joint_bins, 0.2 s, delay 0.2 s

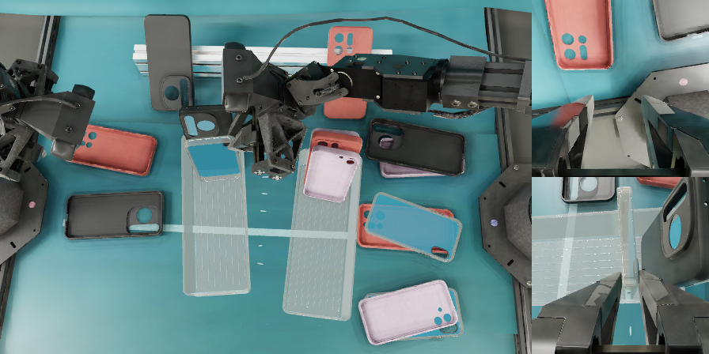R joints -16 8 16 39 31 -46, 81 34 158, -13 67 -73, 99 8 -10, 10. L joints 23 -35 45 1 80 33, 72 309 160, 2 2 -100, -98 19 -2, 34. Camera -158 -31 790, 28 3 -96, 4 -100 -2

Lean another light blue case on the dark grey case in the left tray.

128 129 129 130 127 125 0 128 128 128 128 128 128 127
